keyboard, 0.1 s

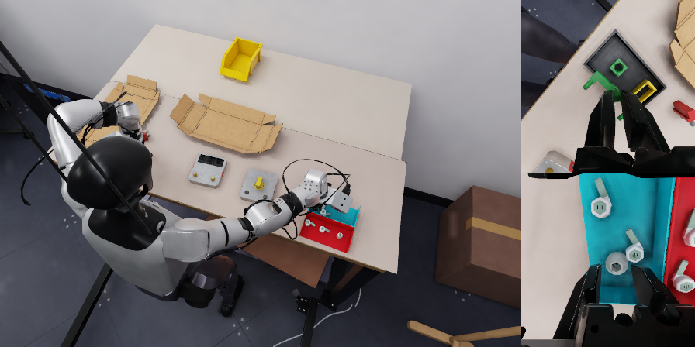R 178 918 426, 18 98 7, -44 14 -89, 32. L -399 868 567, -23 97 -9, -40 -1 92, 8. Camera 937, 0 86 50, 100 0 0

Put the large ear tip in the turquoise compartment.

R> x1 L> x8
